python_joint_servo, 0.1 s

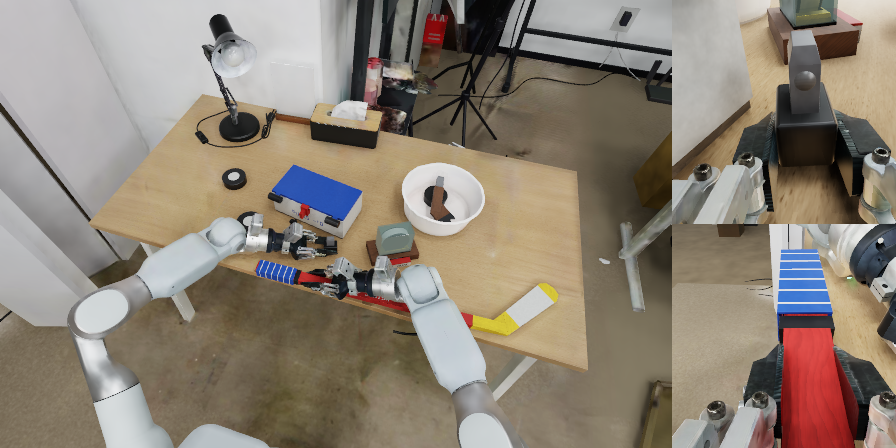R joints -110 -53 79 81 110 -2 -61, 507 37 42, -3 95 -32, 100 3 1, 28. L joints 115 55 -72 -74 -116 -3 48, 642 2 8, 30 -92 -24, -95 -31 -1, 27. Camera 30 -184 952, 58 17 -79, 28 -96 0
right.servo_j([-1.912, -0.932, 1.381, 1.419, 1.917, -0.034, -1.066])
right.gripper.move(0.028)
left.servo_j([2.003, 0.965, -1.257, -1.296, -2.020, -0.047, 0.846])
left.gripper.move(0.027)

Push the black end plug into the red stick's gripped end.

right.gripper.move(0.000)
left.servo_j([2.000, 0.965, -1.259, -1.293, -2.021, -0.043, 0.847])
left.gripper.move(0.000)
